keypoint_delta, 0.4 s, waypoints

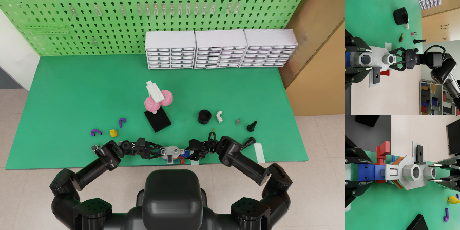R 85 1224 352, -67 74 -2, -3 0 100, 32. L -63 1156 348, 92 38 2, 3 0 -100, 28. Camera 1248, 0 89 45, 100 0 0

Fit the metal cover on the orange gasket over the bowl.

R500500500500500513500500486 L508490500489524513490524487
